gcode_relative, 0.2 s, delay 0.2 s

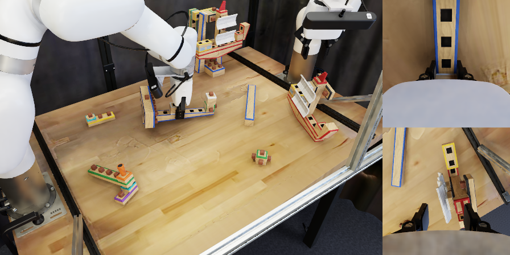R -181 -312 263, 0 0 -100, -58 -82 0, 48. L 75 17 26, 3 8 -100, -92 38 0, 31. Camera -679 499 700, 63 -45 -64, -58 -82 0

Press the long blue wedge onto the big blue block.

T1 G91 G1 X0.0 Y0.0 Z0.0 A0.0 B0.0 C0.0 S49.2
T2 G91 G1 X0.1 Y-0.4 Z1.2 A0.0 B0.0 C0.0 S45.9
